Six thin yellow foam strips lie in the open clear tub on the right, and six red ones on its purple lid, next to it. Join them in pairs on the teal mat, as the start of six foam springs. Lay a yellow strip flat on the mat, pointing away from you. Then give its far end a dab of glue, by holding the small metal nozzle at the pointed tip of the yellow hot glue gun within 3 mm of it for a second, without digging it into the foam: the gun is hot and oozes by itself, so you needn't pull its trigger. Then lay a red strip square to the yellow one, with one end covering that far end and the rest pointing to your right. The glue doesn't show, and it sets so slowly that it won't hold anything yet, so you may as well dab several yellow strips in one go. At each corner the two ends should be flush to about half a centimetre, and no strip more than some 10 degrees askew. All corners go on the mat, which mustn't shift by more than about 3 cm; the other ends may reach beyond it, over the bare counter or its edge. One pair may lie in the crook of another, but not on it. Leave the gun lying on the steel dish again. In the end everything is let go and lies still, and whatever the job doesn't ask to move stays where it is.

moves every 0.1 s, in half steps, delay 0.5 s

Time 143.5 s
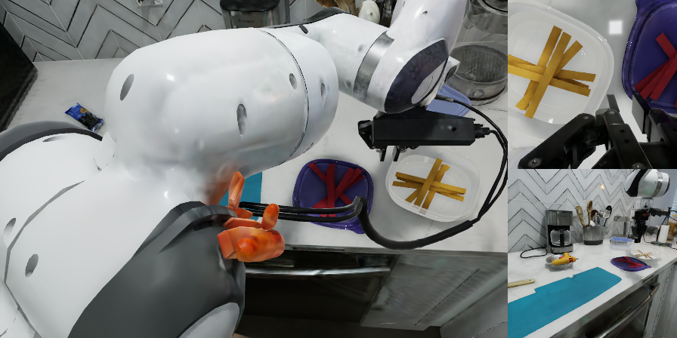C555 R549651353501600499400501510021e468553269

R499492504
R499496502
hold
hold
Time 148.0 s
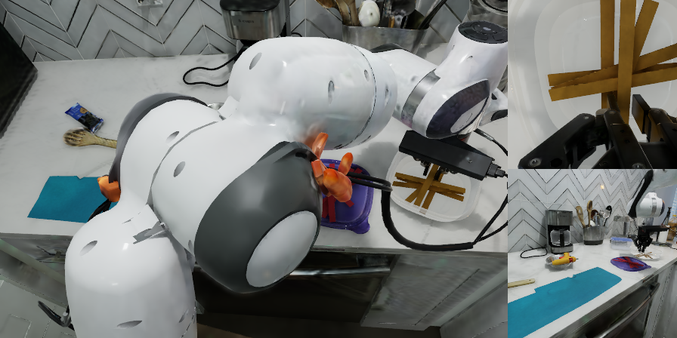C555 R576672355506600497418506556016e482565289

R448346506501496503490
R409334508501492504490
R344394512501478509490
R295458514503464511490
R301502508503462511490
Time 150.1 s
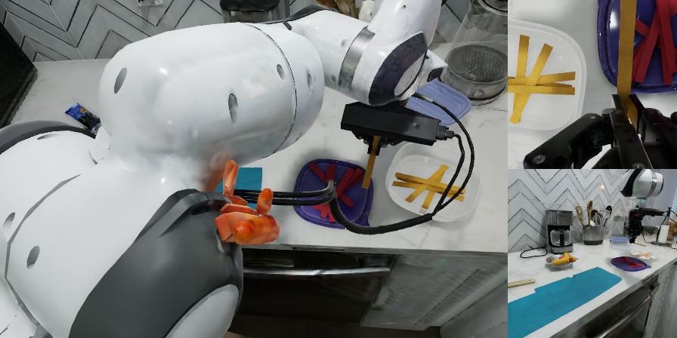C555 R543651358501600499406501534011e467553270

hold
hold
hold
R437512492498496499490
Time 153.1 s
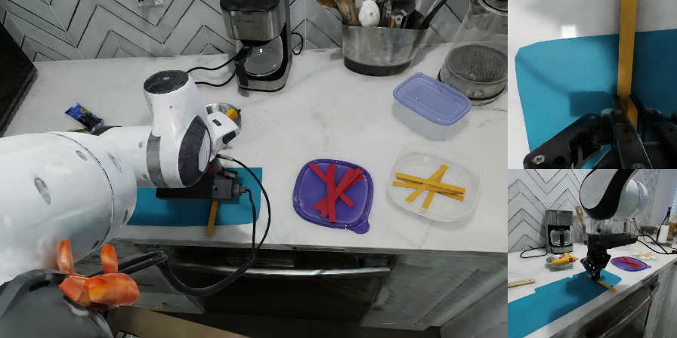C555 R456673349500600500400500509011e450549245

R497498503
hold
hold
hold
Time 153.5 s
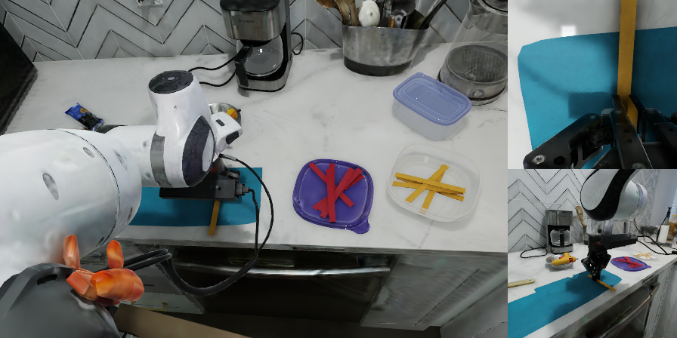C555 R457674349500600500400500509011e450549246

hold
hold
hold
hold
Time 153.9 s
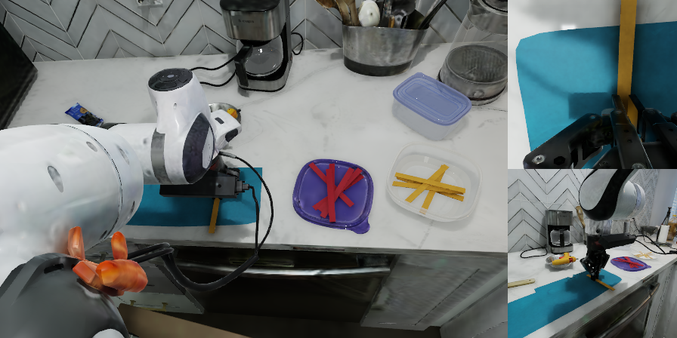C555 R457674350500600500400500508011e451549247

hold
hold
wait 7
R500498500500500500514
R499500497500500500510
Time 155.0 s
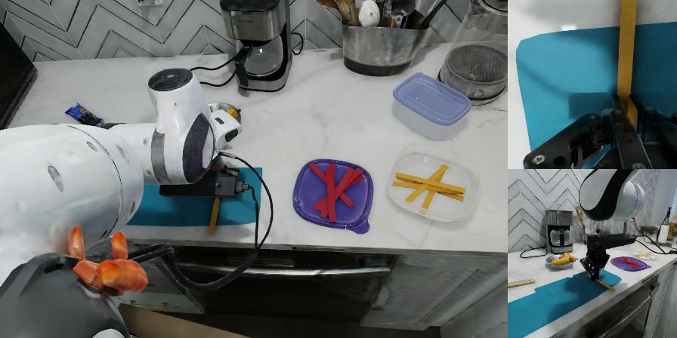C555 R457674350500600500400500508011e451549247

R500500500500500500510
hold
R530454497500498500500
R561406495500496500500
R635402492502482501500
R697416489504468501500
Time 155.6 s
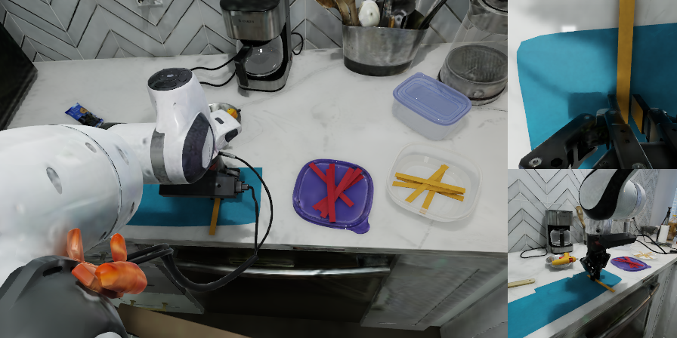C555 R457674350500600500400500508021e451549247

R726450484502448501500
R727478482499434502500
R710488489497426501500
R699488496497424501500
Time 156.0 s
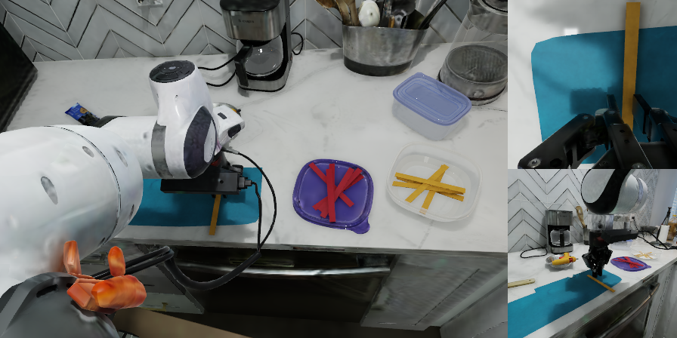C555 R461668349500600499400501508021e451550244

R697486502496424499500
R701484503496424499500
R705482505494424498500
R709482506494424498500
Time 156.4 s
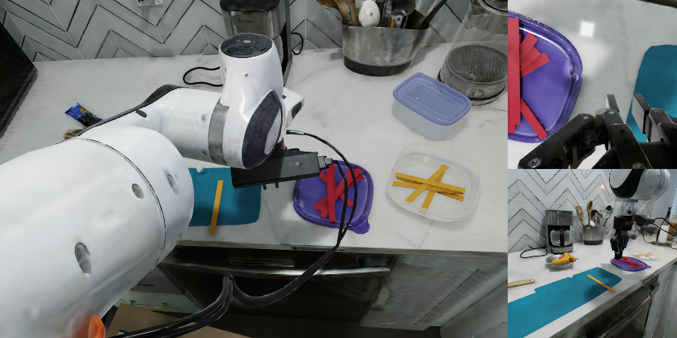C555 R493658345500600501401500485021e454550240

R706484507496424499500
R701486512497426501500
R679490513497432501500
R657494516497436501500
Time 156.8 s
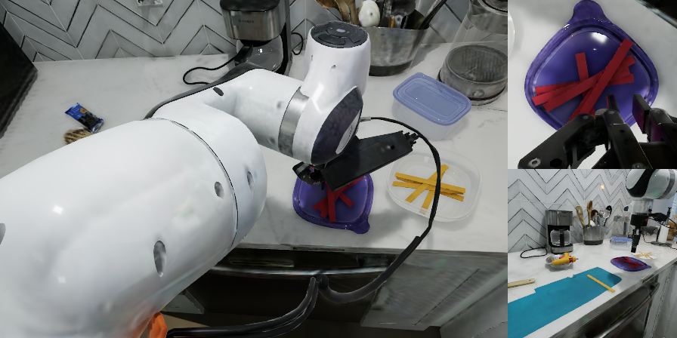C555 R521655342500600502413501451021e460550246

R594502523497454501500
R535510526497470501500
R506512525499482502500
R497510522501488503500
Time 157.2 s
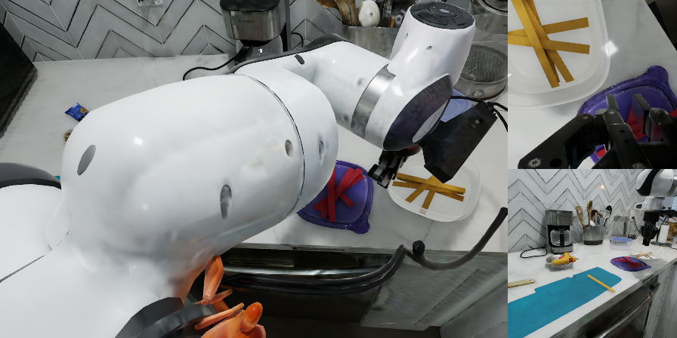C555 R549651339501600501435501424021e466551258

R500506519504492501500
R503504516504494501500
R503504516504494501500
R503504516504494501500
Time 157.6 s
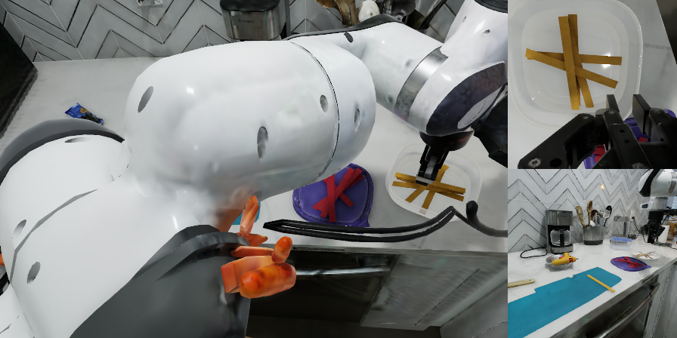C555 R562650339501600499451500413021e470553268

R504504514
R506504513
R508504507
R509504505
